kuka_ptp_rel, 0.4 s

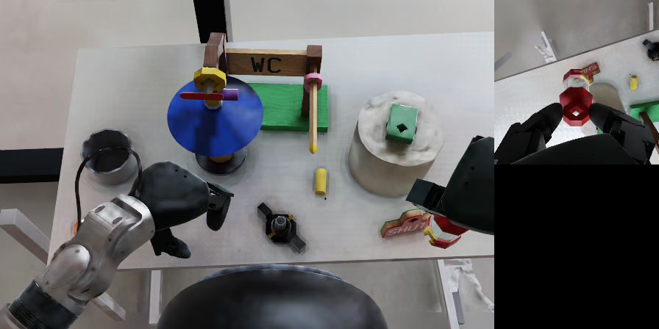R joints -53 -116 66 -26 -29 -28 -25, 227 -204 201, 25 -7 -97, 28 96 0, 28, tips -14 68 131, -15 104 129, -50 44 61. L joints -14 47 -27 -22 36 3 -30, 239 91 82, -33 -30 -89, 70 -72 -2, 37, tips 29 63 122, 32 108 128, 53 42 46. Camera -8 5 766, 46 3 -89, 1 -100 -3

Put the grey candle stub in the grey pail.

R: GRIP(0.0)
L: PTP_REL {A1 -6.83, A2 -9.95, A3 -10.32, A4 1.30, A5 11.01, A6 3.39, A7 -2.18}
L: GRIP(35.0)
